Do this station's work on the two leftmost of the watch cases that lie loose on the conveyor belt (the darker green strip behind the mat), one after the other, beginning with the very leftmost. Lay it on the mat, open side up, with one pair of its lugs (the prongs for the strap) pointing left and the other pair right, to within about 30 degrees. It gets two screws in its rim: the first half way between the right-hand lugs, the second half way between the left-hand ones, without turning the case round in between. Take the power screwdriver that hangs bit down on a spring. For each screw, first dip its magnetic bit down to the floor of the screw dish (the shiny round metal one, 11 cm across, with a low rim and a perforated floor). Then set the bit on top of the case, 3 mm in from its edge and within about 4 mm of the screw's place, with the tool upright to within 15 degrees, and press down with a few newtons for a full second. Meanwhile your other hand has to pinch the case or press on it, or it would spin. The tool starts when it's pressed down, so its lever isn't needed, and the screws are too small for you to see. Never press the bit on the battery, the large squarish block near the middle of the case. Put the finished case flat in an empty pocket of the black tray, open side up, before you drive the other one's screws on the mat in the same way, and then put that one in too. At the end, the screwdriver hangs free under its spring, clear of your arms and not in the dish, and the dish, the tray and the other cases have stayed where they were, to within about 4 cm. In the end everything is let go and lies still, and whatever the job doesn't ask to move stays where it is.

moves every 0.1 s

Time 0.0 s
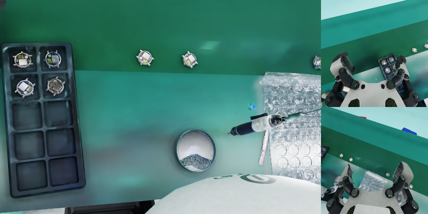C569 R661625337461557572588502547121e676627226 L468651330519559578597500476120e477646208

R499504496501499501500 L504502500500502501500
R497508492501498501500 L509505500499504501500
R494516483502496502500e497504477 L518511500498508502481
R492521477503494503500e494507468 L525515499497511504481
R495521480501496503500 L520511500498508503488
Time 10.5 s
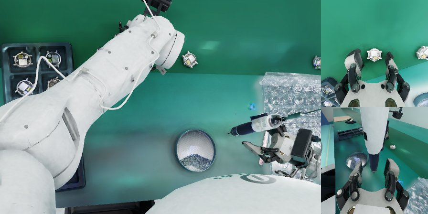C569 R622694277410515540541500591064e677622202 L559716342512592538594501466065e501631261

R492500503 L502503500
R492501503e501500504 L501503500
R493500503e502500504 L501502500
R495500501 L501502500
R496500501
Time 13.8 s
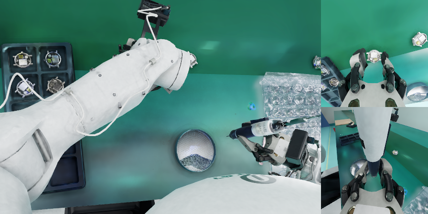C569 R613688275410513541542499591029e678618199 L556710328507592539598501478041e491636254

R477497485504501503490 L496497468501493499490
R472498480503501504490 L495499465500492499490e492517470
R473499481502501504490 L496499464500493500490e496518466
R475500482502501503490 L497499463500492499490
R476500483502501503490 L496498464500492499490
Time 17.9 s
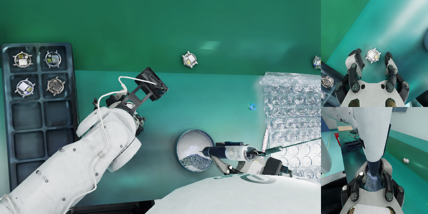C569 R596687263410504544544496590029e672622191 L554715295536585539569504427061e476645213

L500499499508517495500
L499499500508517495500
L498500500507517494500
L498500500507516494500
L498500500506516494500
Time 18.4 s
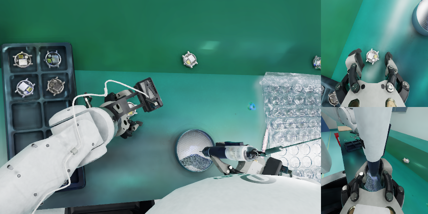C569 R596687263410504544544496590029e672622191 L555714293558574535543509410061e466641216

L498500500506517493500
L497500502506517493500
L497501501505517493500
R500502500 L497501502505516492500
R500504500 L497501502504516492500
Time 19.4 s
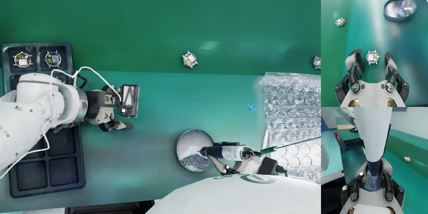C569 R596691263410504544544496590029e670624191 L556713292585552508499516401061e463636233

R500506499 L501499500501509495500
R500507500 L498500502502509495500
R500505500 L499500503501507496500
R500504500 L499501503501505497500
R501504499 L500500502501503498500
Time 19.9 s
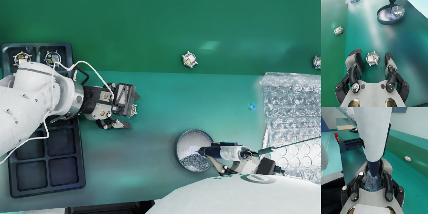C569 R595693263410503544544496590029e669626192 L556713292590544496487518403061e467636241

R501504499
R501504499
R501503499
R501503499
R501504499
R501503499
R501503499
R501503499
R501503499
R501503499
R501503499
R501503499
R501503499 L500500501
R501503499 L500501501
R501503499
R501503499
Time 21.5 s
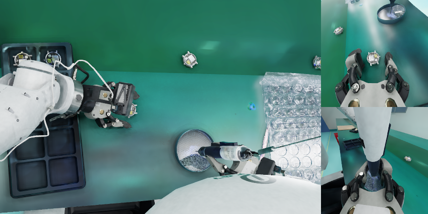C569 R595693263410502544544496590029e669626192 L556713292590544496486519403061e468635242

R501503499 L500500500500500500460
R501503499 L500500500500500500460
R501503499 L500501500500500500460
R501503499 L500502499499500501465
R501503499 L500502499499500501465
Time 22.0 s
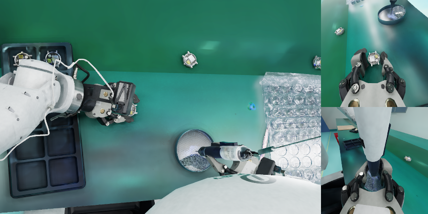C569 R595693263410502544544496590029e669626192 L556712293590543496486519403036e468635242

R501503499 L499502499500500501465
R501503499 L499502499
R501503499 L499502499
R501503499 L499502499502500500490
R501503499 L499503499504500500490
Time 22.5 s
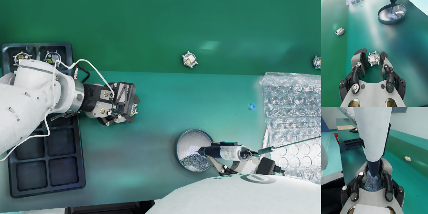C569 R595693263410502544544496590029e669626192 L557712293590543496486521403036e468635242

R501503499 L499501498
R501503499 L499499498
R501497499 L503493499500499500490
R501492499 L508487499500497499490
R497486504 L521486501500495499490
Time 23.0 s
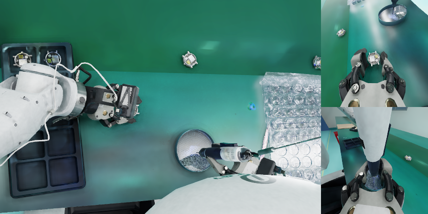C569 R595692263410505544544496590029e670625192 L558711292589545500489522403036e466636239

R493480511 L530488502500493499490
R486483522501501502490 L533492501500493497490
R481491528 L531497501500493497490
R483493524 L522499502500495499490
R482493524 L514499501500497498490
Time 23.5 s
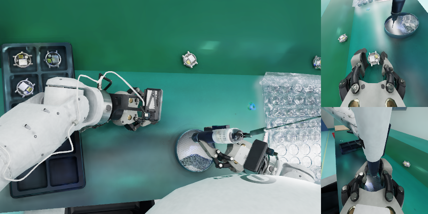C569 R588688273411505545544496590029e667629194 L571710293589545509499522402036e471640235

R479495528500500503490 L509501503501497498490
R479495529 L507504502
R486496521 L506502501
R489498516 L503500501
R489500515 L502499502
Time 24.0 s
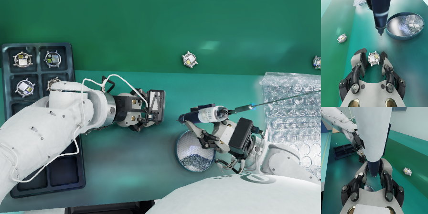C569 R580689283411504545544497590029e662636199 L573712293589544511501522403036e473641235

R490499514 L501500502
R492498512 L501501501
R493499509
R494499507 L501502501
R496498505 L501502501
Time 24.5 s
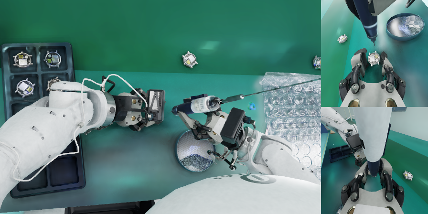C569 R577689288411503545545497589029e659640202 L573712293590543511502522403035e474641235

R497498505 L500502501
R496499505 L500502501
R495500506 L500503501
R496499505 L500503501
R498498503 L499503501
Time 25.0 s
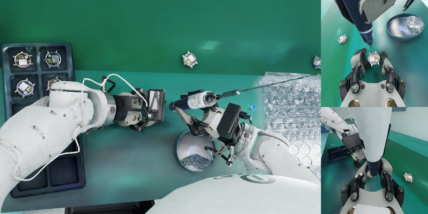C569 R575690291411503545545497589029e657641204 L574712294590542511502522403035e474641236

R499498501 L499503501
R499498500 L499503500
R499497500 L499503500
R499497500 L499503501
R499497500 L499503501
R499498500 L499503500
L499503500
L499503501
L499503501
L499503500
L499503500
L499503501
R498500500 L499503501
R495501499499500500490 L499503500
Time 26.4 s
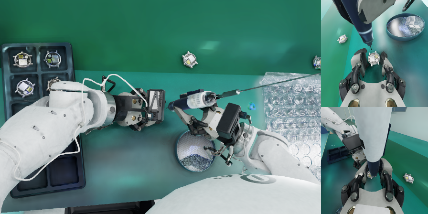C569 R575690290411503545545498590029e657642204 L574712294590542511502522403035e474641236

R494503499 L499503500
R493503499 L499503501
R496505500 L499503501
R499507500 L499503500
R501508499 L499503500
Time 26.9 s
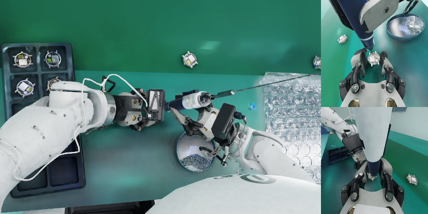C569 R572691290411502545545498590029e655642204 L574712294590542511502522403035e474641236

R501508498 L499503501
R501505499 L499503501
R501505499 L499503500
R501505499 L499503500
R500505499 L499502501
R500505499 L499502501
R500504499 L499503500
R501504499 L499503500
R501505499 L499502501
R500504499 L499502501
R500504499 L499503500
R501504499 L499503500
R501504499 L499502501
R501504499 L499502501
R501504499 L499503500
R501504499 L499503500
R501504499 L499503501
R501504499 L499502501
R501504499 L499503500
R501504499 L499503500
R501504499 L499503501
R501504499 L499503501
R501504499 L499503500
R501504499 L499503500
R501501499 L499503501
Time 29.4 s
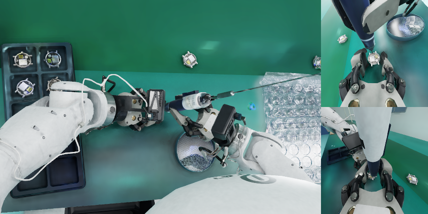C569 R573692290411502545545498589029e655642205 L574712294590542511502522403035e474641236

R501499499 L499503501
R501493499 L499503500
R502487498 L499503500
R508485492 L499503501
R515488487 L499503501
